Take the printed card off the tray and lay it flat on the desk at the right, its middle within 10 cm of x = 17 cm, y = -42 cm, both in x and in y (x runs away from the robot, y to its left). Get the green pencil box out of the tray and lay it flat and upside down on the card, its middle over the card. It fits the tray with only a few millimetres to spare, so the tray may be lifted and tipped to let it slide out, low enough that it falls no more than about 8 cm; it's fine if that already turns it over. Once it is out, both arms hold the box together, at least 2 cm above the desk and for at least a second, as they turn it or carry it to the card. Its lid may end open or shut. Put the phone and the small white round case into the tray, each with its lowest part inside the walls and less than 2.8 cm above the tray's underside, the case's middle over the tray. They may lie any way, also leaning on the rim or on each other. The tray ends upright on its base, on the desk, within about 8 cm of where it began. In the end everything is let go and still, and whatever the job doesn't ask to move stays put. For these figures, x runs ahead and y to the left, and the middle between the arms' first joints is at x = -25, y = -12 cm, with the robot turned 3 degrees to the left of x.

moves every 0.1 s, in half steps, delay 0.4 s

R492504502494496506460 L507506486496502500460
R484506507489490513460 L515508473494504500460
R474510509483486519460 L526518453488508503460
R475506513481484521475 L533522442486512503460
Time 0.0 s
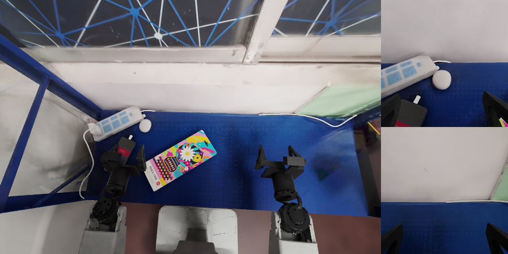C573 R561652277506533594600499494089e544646119 L437656281506537593600500494089e432645121

R475508513479482521491e536514540 L533522438486512503462
R473508515479482521500e542514544 L531522439486510505479
R475510515479480521500 L533520438484512503500
R475510515479482521500 L533520438484512503500
R475510515477482521500 L529520441486510503500
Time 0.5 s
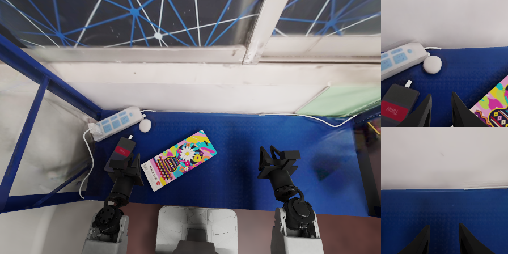C573 R554656277490547588599514504030e546648123 L442660271511544589599500488012e431642115

R471510515477482523500 L531522441486510503500
R481512515479480519500 L533522438486512503500
R478518511475478521500e687466558 L533520438486512503500
R470524509469474525500e698452575 L531522441486510503500
R466526512463472530500e696444591 L531524443486510503500
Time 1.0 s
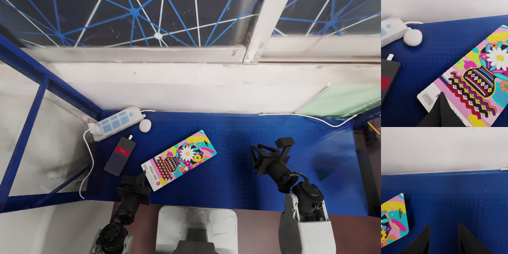C573 R545660279465558573592537515029e557651133 L450665256517556581598501479000e426635104

R467524514461470532500e689436606 L528532455490508502500e477480483
R469526515459470532500e679428616 L522536465494506502500e479486489
R471528515457470534500e666424625 L517542477
R475528517455470534500e652418631 L517546481
R479526519457470532500e636414636 L517548483
